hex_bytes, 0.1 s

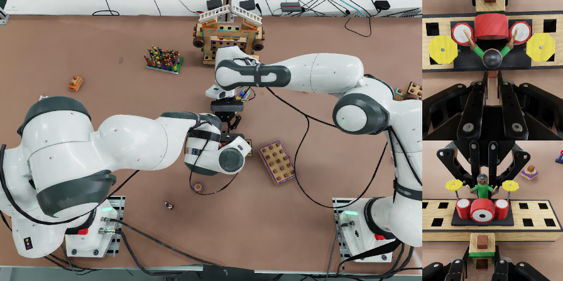R 49 1013 373, -1 71 -71, -100 -2 0, 32. L 51 1018 266, 0 97 26, 100 0 -1, 14. Camera 1044, -1 95 33, 100 1 0

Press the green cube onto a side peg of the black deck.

82780880B7F480B8086EA8167F38038077F87FCB15
